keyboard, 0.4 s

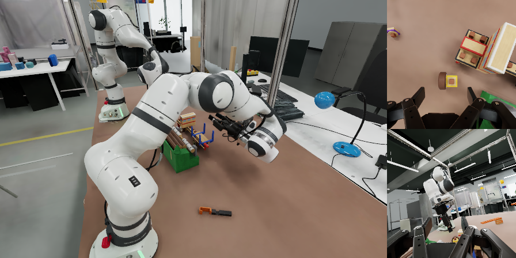R 107 478 887, -72 -26 64, 62 18 77, 64. L -176 590 1089, 16 96 23, 79 1 -61, 84. Camera 716, 0 53 85, 100 0 0

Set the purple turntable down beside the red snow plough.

R> x9 L> a1 r5 w6 i1 e3 j2 x28
